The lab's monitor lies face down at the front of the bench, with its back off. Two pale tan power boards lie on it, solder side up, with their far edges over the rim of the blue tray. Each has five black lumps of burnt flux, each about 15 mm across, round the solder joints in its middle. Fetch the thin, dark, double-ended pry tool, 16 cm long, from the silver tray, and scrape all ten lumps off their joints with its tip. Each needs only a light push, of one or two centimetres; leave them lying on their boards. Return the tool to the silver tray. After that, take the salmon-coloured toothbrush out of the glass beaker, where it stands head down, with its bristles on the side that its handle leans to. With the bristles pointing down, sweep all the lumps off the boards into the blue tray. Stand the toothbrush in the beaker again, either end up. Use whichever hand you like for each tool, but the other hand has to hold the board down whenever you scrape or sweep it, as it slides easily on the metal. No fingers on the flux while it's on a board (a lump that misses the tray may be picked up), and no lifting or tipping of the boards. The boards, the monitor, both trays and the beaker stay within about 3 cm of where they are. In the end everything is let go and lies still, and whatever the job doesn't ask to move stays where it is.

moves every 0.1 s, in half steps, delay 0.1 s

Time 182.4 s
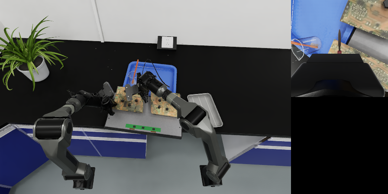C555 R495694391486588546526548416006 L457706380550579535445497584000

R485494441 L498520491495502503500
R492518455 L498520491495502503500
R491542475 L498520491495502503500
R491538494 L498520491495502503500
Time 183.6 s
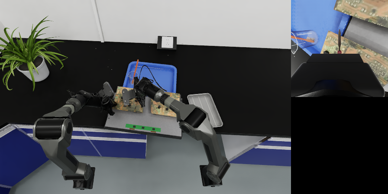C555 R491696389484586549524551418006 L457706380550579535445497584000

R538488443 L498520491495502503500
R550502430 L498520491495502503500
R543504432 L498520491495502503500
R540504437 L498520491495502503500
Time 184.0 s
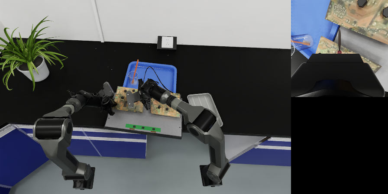C555 R498694381486587547525549416006 L457706380550579535445497584000

R522528460 L498520491495502503500
R505552481 L498520491495502503500
R495548497 L498520491495502503500
R495532505 L498520491495502503500
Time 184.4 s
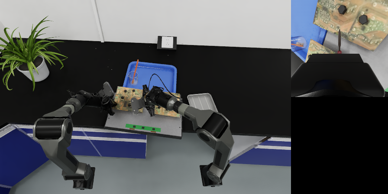C555 R503697375484586548524550417006 L457706380550579535445497584000

R494518517 L498520491495502503500
R495516530 L498520491495502503500
R496514534 L498520491495502503500
R499514529 L498520491495502503500
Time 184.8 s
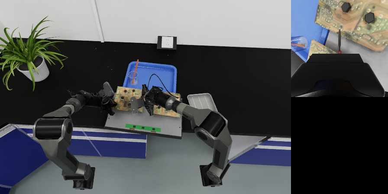C555 R501698378483585549524552418005 L457706380550579535445497584000

R502496511495500497495 L498520491495502503500
R502476499495500497495 L498520491495502503500
R529478499495502497495 L498520491495502503500
R555488503495502497495 L498520491495502503500
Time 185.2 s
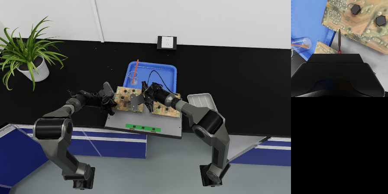C555 R502696381484586549525552418005 L457706380550579535445497584000

R563498505 L498520491495502503500
R557506503495500497495 L498520491495502503500
R531534501 L498520491495502503500
R508558500 L498520491495502503500
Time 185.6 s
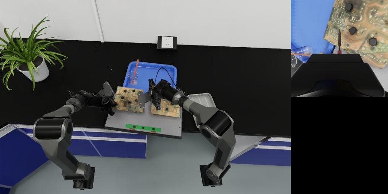C555 R511694382485586549525551417005 L457706380550579535445497584000

R498552501 L498520491495502503500
R493534504 L498520491495502503500
R493520519 L498520491495502503500
R495516532 L498520491495502503500
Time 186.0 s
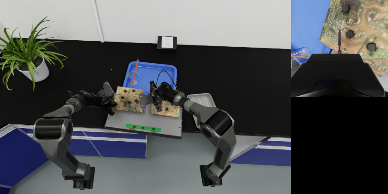C555 R512698383484586549525552418005 L457706380550579535445497584000

R496516534 L498520491495502503500
R498514526494502499495 L498520491495502503500
R498496508494502499495 L498520491495502503500
R499476498494502499495 L498520491495502503500
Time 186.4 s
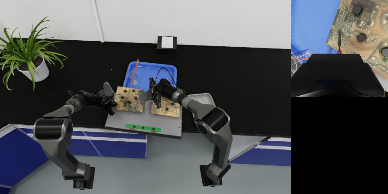C555 R511698389484585550525552418005 L457706380550579535445497584000

R514466495492502498495 L498520491495502503500
R526462494494502499495 L498520491495502503500
R536468494492504498495 L498520491495502503500
R536478496492504498495 L498520491495502503500
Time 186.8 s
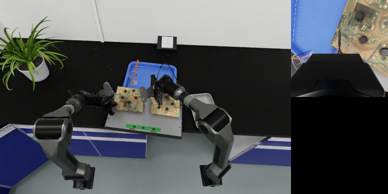C555 R514692389485586549524551418005 L457706380550579535445497584000

R530488497492504498495 L498520491495502503500
R522494495492504498495 L498520491495502503500
R518496494494502499495 L498520491495502503500
R514496493494502499495 L498520491495502503500
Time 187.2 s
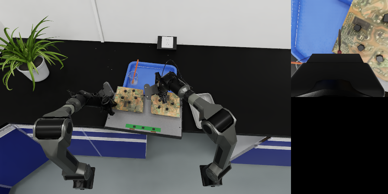C555 R519689389487587548523550417006 L457706380550579535445497584000

R514496495494502499495 L498520491495502503500
R514500493492502498495 L498520491495502503500
R514500493492502498495 L498520491495502503500
R510502494492502498495 L498520491495502503500
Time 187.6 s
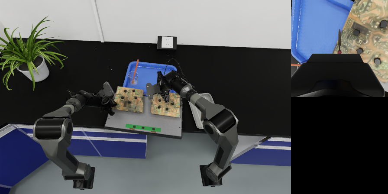C555 R522687389488587548523549416006 L457706380550579535445497584000

R503502495494502499495 L498520491495502503500
R499504496 L498520491495502503500
R497506495 L498520491495502503500
R497506495 L498520491495502503500
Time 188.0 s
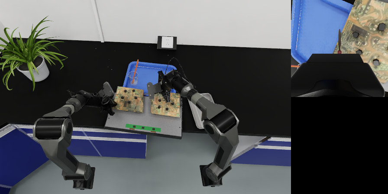C555 R523687389489587547523549416006 L457706380550579535445497584000

R497506495 L498520491495502503500
R497508495 L498520491495502503500
R497508495 L498520491495502503500
R497510497 L498520491495502503500
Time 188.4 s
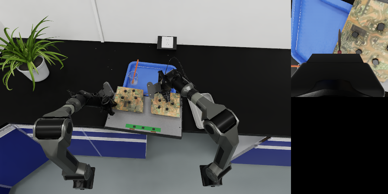C555 R523686389489588547523548415006 L457706380550579535445497584000

R498506500 L498520491495502503500
R498504500 L498520491495502503500
L498520491495502503500
L498520491495502503500
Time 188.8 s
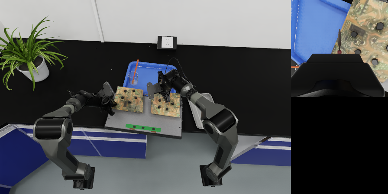C555 R523687389489588546523547415006 L457706380550579535445497584000

L498520491495502503500
R511486498 L498500489495502503500
R521472499498502500495 L498480489495502503500
R547460501497506497495 L505460489495502503500
R571452505495508497495 L511438486498506501500
R567460504495508497495 L514434491500506500500
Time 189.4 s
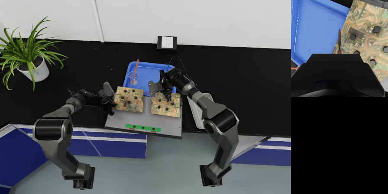C555 R526684389491589544522545413006 L457705379548581533445499584000

R574476501497506497495 L530438495505510497500
R580490501497506497495 L545448494505514495500
R580498501497506497495 L549454493505516495500
R582510499495508497495 L562458490505520495500
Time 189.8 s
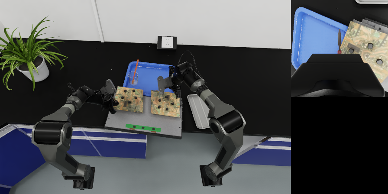C555 R538680390493590543518543412006 L462699377551581529450500586000

R582518499493508496495 L575462487508524494500
R586522500490508498495 L586466485508526494500
R576530502490506498495 L592470487506526491500
R562538500488504497495 L593472489506526491500
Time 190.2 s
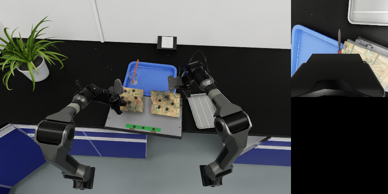C555 R552682391497592540515540409006 L474696375555580524461500592000

R551546500488504497495 L593472489507526489500
R533536500492502498495 L565474493506518491500
R520536501494502499495 L565474493504518491500
R510534500 L574474491504520491500
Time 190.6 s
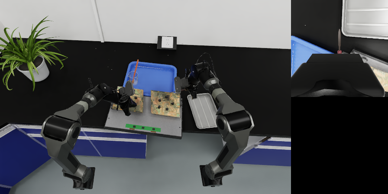C555 R560687391500593536513535407006 L487696373560578517473500596000

R510536500 L589474488505524489500
R508530500 L566474491505518489500
R506522499 L560478492505518489500
R504514499 L557480493506516491500
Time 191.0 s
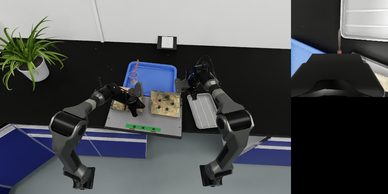C555 R560690391500594535513535407006 L499697371563577510483500599000

R504512499 L557480493506516491500
R504512499 L553478494504514491500
R504512499 L544476498505512489500
R502512499 L529472499504508491500
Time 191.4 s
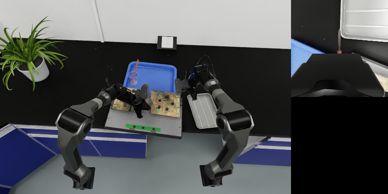C555 R561690391500594535513535407006 L507699369565576505492500600000

R502508499 L523476499504506491500
L519478498504504491500
L518480500506504491500
L518482500506504493500
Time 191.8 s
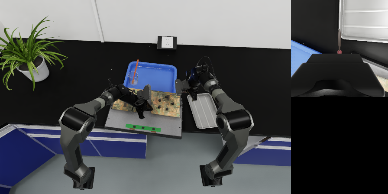C555 R561691391500594534513534407006 L509700369566575503494501600000

L516486502506504493500
L516486504506502493500
L511480505506500493500
L509476504506500493500
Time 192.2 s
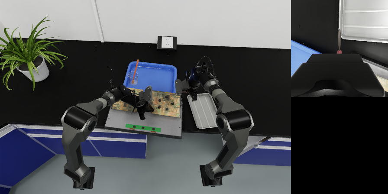C555 R561691391500594534513534407006 L511703368566575502496500600000

L507474504504500493500
L508474502504500493500
L506472501503500495500
L506472501503500495500
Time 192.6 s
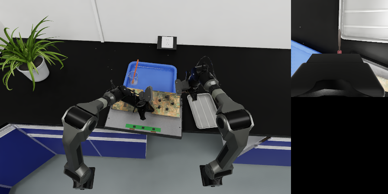C555 R561691391500594534513534407006 L511703369566575502496500600000

L506474501503500495500
L504476501503500495500
L504480501
L502488500
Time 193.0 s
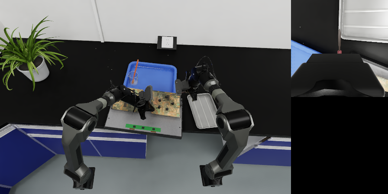C555 R561691391500594534513534407006 L512701369568574504495499600000

L500494500
hold
hold
hold
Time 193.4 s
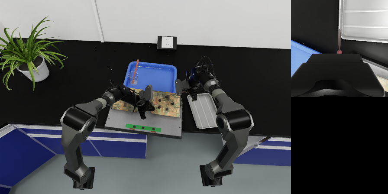C555 R561691391500594534513534407006 L512700369568573504496499600000

hold
hold
L512514501
L524530502
L522538503
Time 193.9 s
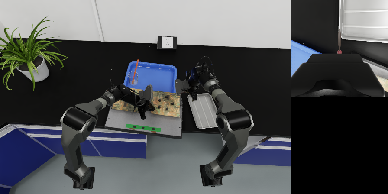C555 R561691391500594534513534407006 L513700369569573503496499600000

L513544505
R500524500 L504542507
R500548502 L501542504
R496542501 L498536500
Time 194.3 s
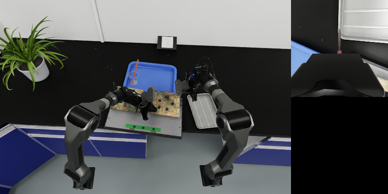C555 R561693391500594534513534407006 L515704369570572504497498600000

R491524502 L497528497
R477506503 L497522497
R461504499 L497520497
R455502500 L497520495
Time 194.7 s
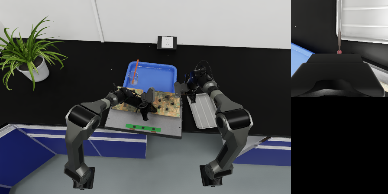C555 R560697391499594535513535407006 L515705370570572504497498600000

R459500499 L497520495
R478480499 L499516496
R494460499 L497516497
R494460484 L497514497
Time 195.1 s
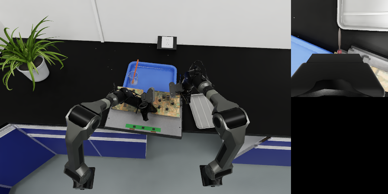C555 R554697391498594535513534407005 L515705370570572504496498600000

R485472468 L497514497
R484480463 L497514497
R484488463 L499512498
R491516475 L499512498
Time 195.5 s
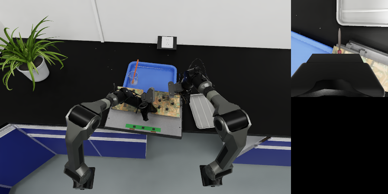C555 R552693388498594535513535407005 L515705370570572505496498600000

R497542485 L497512497
R497536495 L497512497
R491518502 L499512498
R476502505502500499495 L499512498
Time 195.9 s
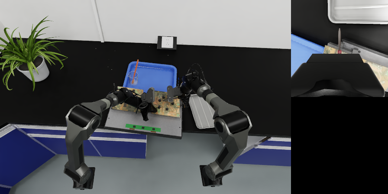C555 R551698385499594534512534407005 L515705370570572505496498600000

R463500501 L499512498
R459500500 L497512497
R463500499 L497512497
R482478500 L499512498
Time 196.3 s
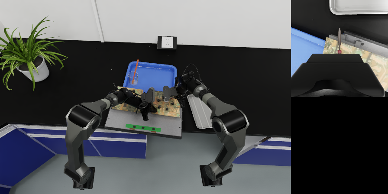C555 R545698385498594534512534407006 L515705370570572505496498600000

R496458499 L499512498
R533462491 L497512497
R563476484 L497512497
R576488481 L499512498
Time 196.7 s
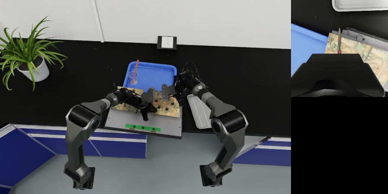C555 R545694385498594534512534407006 L515705370570572505496498600000

R581494478 L497512497
R581496480 L497512497
R574494483 L499512498
R567496485 L497512497
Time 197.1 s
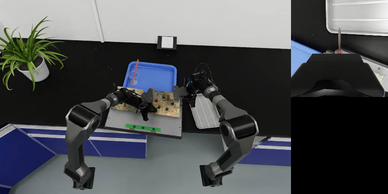C555 R560693382500594534512533407006 L515705370570572505496498600000

R563496486 L497512497
R539522493 L497512497
R517548498 L499512498
R498544501 L499512498
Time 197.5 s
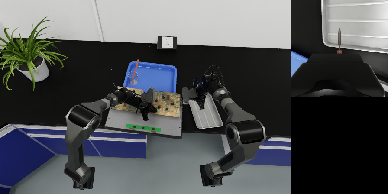C555 R569695380500594534513534407006 L515705370570572505496498600000

R489526502 L497512497
R473512502 L497512497
R457508500 L499512498
R451508501 L497512497
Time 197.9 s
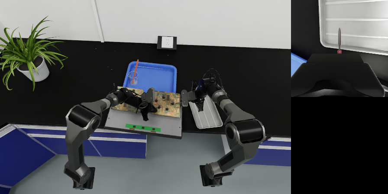C555 R567698380499594535513535407006 L515705370570572505496498600000

R452506501 L497512497
R472484504 L499512498
R491462502 L497512497
R499466477 L497512497
